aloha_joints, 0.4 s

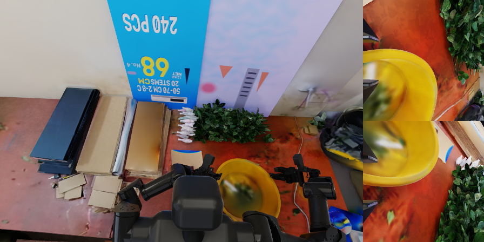R joints 15 -62 -11 -78 -32 24 72, 382 -494 158, 37 66 -66, 67 -68 -31, 53. L joints -27 18 -60 -109 79 43 44, 365 -159 156, 43 -62 -66, -60 -74 31, 53. Camera -82 46 1350, 56 1 -83, 4 -100 2
[-0.472, 0.308, -1.044, -1.894, 1.373, 0.750, 0.765, 0.49, 0.258, -1.078, -0.190, -1.368, -0.562, 0.411, 1.256, 0.49]

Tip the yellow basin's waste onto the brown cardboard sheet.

done
